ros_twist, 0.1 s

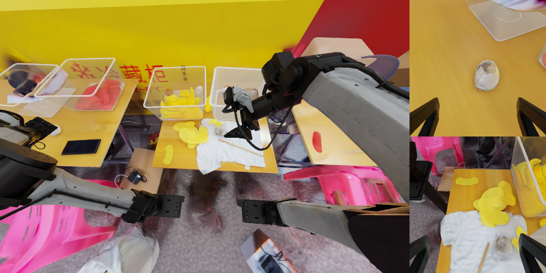R 273 -42 182, -4 76 -65, 100 5 -1, 97. L 254 772 94, 38 74 -55, 88 -47 -1, 85. Camera 57 10 509, 44 6 -90, 5 -100 -4

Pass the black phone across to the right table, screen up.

right_twist: {linear: {x: 0.000, y: 0.000, z: 0.000}, angular: {x: 0.00, y: 0.00, z: 0.00}}
right_gripper: {position: 0.098}
left_twist: {linear: {x: -0.057, y: -0.124, z: 0.014}, angular: {x: -0.12, y: 0.03, z: 0.38}}
left_gripper: {position: 0.089}
